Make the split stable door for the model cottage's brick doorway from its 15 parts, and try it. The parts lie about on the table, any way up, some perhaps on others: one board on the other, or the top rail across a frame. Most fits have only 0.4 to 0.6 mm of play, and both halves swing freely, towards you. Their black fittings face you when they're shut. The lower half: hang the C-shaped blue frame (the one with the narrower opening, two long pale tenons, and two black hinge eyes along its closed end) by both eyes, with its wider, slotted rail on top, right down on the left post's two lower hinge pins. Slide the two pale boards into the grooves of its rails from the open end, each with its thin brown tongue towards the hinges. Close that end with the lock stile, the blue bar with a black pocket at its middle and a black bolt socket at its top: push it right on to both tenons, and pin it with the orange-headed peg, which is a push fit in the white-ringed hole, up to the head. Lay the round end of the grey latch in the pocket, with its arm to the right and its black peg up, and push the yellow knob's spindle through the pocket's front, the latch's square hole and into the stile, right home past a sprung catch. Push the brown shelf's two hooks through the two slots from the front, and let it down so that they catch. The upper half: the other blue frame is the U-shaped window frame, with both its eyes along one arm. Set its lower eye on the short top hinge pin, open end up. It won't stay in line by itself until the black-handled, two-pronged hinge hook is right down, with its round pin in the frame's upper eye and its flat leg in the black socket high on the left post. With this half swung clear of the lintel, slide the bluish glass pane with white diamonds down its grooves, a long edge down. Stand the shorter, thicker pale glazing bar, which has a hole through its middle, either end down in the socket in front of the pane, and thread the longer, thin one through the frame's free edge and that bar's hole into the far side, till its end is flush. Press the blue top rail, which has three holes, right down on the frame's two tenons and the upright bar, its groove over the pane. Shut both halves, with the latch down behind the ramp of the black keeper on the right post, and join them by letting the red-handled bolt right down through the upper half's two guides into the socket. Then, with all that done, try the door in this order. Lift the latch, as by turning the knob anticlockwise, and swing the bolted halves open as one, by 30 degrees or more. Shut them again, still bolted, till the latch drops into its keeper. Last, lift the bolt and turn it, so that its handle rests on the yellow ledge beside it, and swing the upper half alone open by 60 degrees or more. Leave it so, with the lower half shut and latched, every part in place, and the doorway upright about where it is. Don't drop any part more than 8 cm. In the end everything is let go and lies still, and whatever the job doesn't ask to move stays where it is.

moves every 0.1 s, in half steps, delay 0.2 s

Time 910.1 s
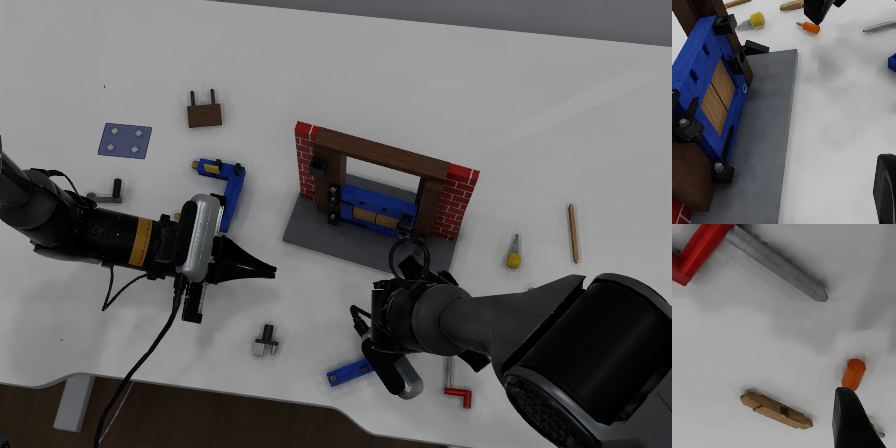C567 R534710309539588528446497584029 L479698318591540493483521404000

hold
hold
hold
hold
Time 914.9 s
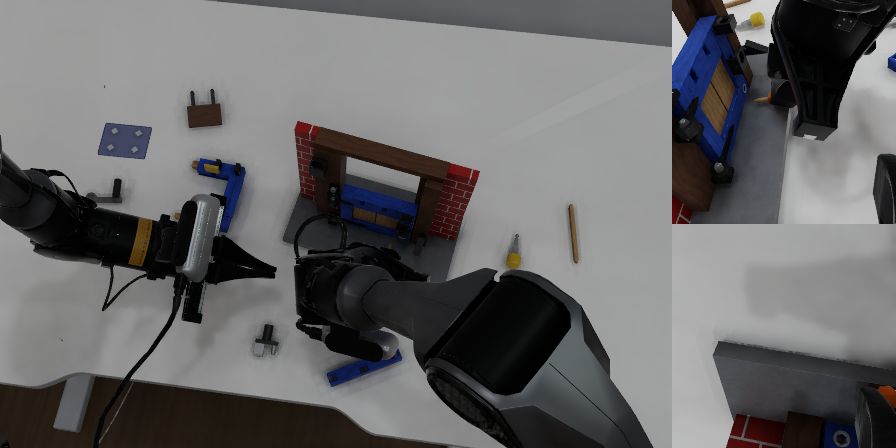C567 R512715325532585541407520531009 L479698318591540493483521404000

R510492501501502494492
R504494501
R500496502
hold
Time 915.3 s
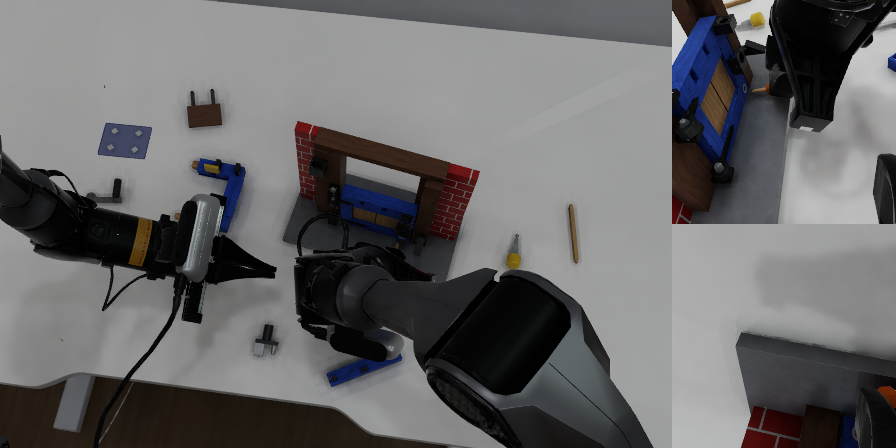C567 R514714325536584541408523532009 L479698318591540493483521404000

hold
R498498500504500499492
R498496502506500499492
R500496502508500499492
R502498500510500497492
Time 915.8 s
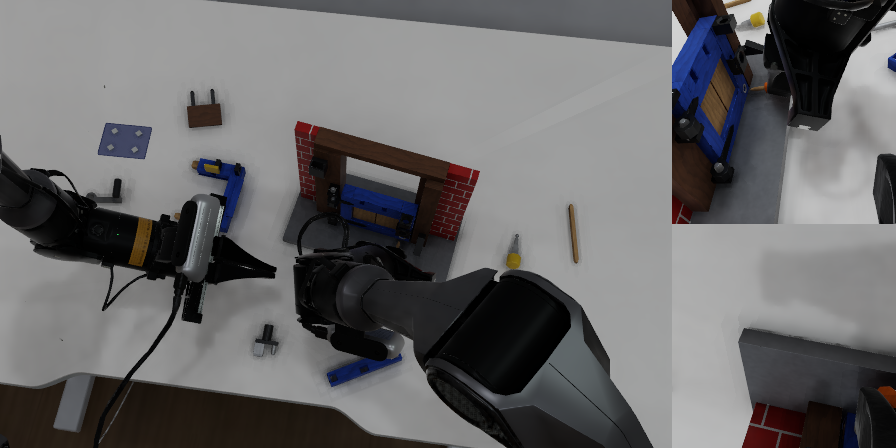C567 R514714325536583542408523533009 L479698318591540493483521404000

R501500496506500497492
R503504494
R507506491
R507506493
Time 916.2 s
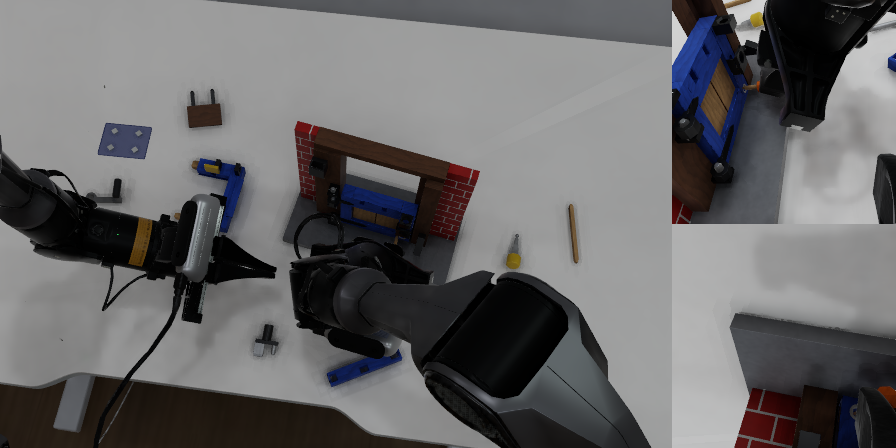C567 R514713326536581546408522534009 L479698318591540493483521404000

R507506495
R506506499
R506504503
R507504505
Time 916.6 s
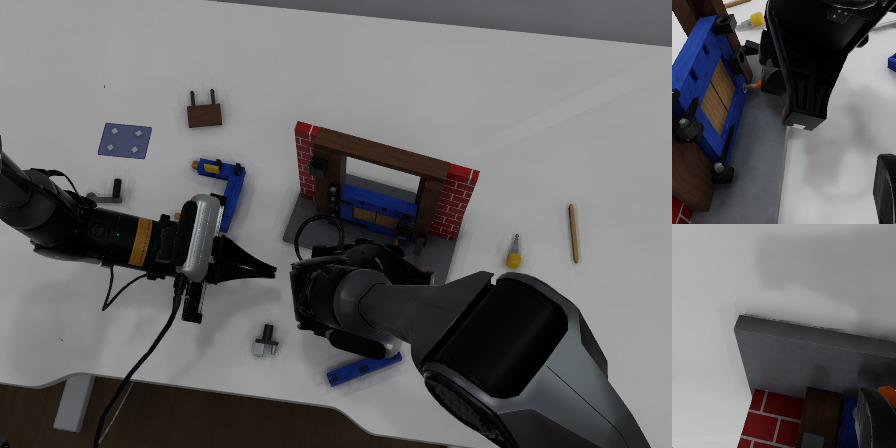C567 R514713326537581545409523534009 L479698318591540493483521404000

R505504509
R506502511
R506502511
R501500510
R499500508
R499500508
R499500508
